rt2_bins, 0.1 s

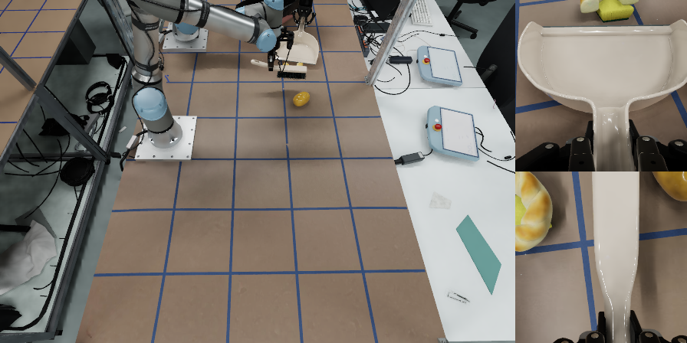R 484 -34 126, 0 0 -100, -10 -100 0, 22. L 666 321 84, -13 -61 -79, -98 20 1, 30. Camera 420 -1092 1007, 0 48 -88, 100 0 -1

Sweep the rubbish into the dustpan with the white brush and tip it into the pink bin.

0 128 128 128 129 128 128 254 128 128 128 128 128 128 255
